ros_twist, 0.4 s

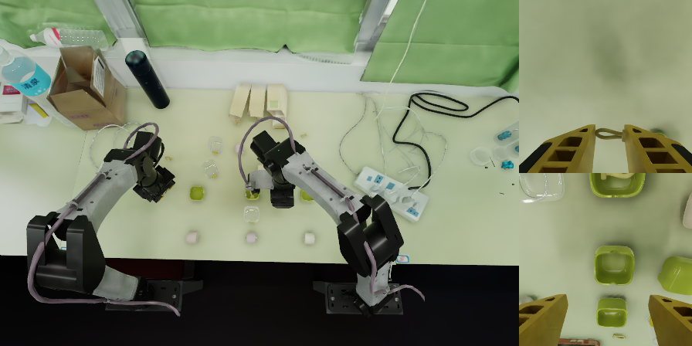R 298 -83 75, -4 -5 -100, 100 0 -4, 66. L 298 279 54, 0 0 -100, 78 -62 0, 22. Camera 70 -26 903, 32 1 -95, 1 -100 -1

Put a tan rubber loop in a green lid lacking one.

right_twist: {linear: {x: 0.001, y: 0.001, z: 0.001}, angular: {x: 0.01, y: 0.00, z: 0.00}}
right_gripper: {position: 0.065}
left_twist: {linear: {x: -0.002, y: 0.003, z: -0.002}, angular: {x: 0.01, y: 0.00, z: 0.00}}
left_gripper: {position: 0.011}
